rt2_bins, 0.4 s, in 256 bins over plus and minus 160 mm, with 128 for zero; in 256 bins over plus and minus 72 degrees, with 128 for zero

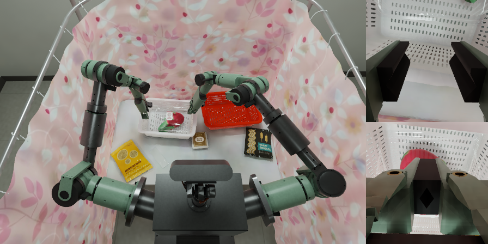R 551 19 158, 0 34 -94, -100 0 0, 0. L 544 282 147, 6 -6 -100, -100 -8 -6, 37. Camera -183 29 1303, 50 2 -87, 0 -100 -3

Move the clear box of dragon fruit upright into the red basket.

0 127 127 120 128 128 128 255 127 127 86 128 128 128 129
